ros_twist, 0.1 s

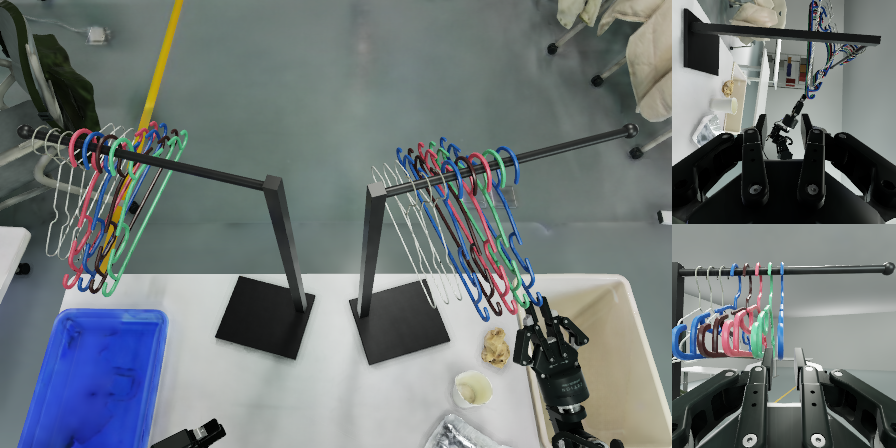R 441 -355 418, 86 30 41, 33 -94 0, 23. L 242 193 338, 55 -83 -5, 8 0 100, 40. Camera 159 -25 1223, 48 2 -88, 2 -100 -1

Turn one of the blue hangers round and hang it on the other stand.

right_twist: {linear: {x: 0.023, y: 0.007, z: 0.009}, angular: {x: 0.00, y: 0.00, z: 0.00}}
right_gripper: {position: 0.022}
left_twist: {linear: {x: 0.000, y: 0.000, z: 0.000}, angular: {x: 0.00, y: 0.00, z: 0.00}}
left_gripper: {position: 0.040}
